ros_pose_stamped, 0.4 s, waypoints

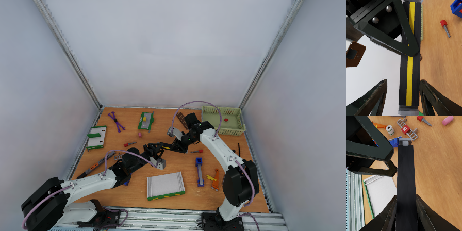R 303 -50 189, -7 68 -73, 91 -25 -32, 20. L 297 8 199, 67 -71 -22, -33 -2 -94, 43. Camera -51 -64 895, 63 2 -77, 3 -100 0
right_pose: {position: {x: 0.3035, y: -0.0498, z: 0.1889}, orientation: {x: -0.771, y: -0.519, z: -0.175, w: 0.325}}
right_gripper: {position: 0.0198}
left_pose: {position: {x: 0.2968, y: 0.0078, z: 0.1990}, orientation: {x: -0.380, y: 0.683, z: -0.605, w: 0.153}}
left_gripper: {position: 0.0434}

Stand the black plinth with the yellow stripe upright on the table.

right_pose: {position: {x: 0.3040, y: -0.0510, z: 0.1855}, orientation: {x: -0.774, y: -0.517, z: -0.170, w: 0.325}}
right_gripper: {position: 0.0000}
left_pose: {position: {x: 0.2787, y: 0.0287, z: 0.1940}, orientation: {x: -0.384, y: 0.689, z: -0.594, w: 0.155}}
left_gripper: {position: 0.0437}
